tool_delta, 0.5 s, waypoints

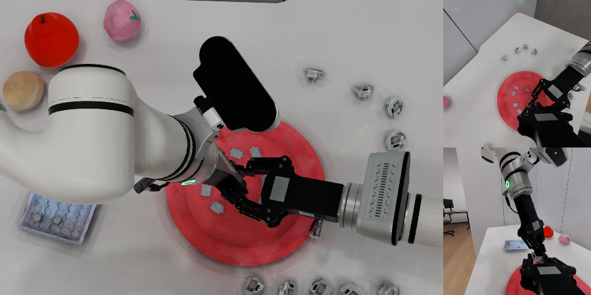R 19 653 206, -92 26 28, 29 0 96, 31. L 14 633 214, 31 93 21, 55 0 -83, 9. Camera 780, 0 93 36, 100 0 0

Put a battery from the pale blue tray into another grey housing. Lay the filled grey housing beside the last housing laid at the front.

R500500500500500500487 L501502501500501500515
